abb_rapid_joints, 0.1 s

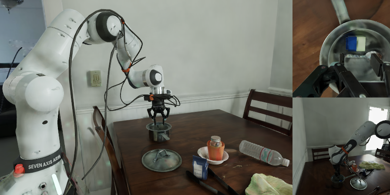R joints 4 37 2 -99 -12 128 -15, 629 33 102, -13 -17 -98, -50 86 -9, 49. Camera -127 -606 482, 70 68 -21, 69 -72 -4
MoveAbsJ [4.4,36.7,1.7,-99.0,-12.0,127.9,-14.9], vmax, fine, tool0;
g_MoveTo 48.7;

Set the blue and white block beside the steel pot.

MoveAbsJ [4.4,37.2,1.6,-100.0,-12.4,129.9,-14.7], vmax, fine, tool0;
g_MoveTo 49.0;
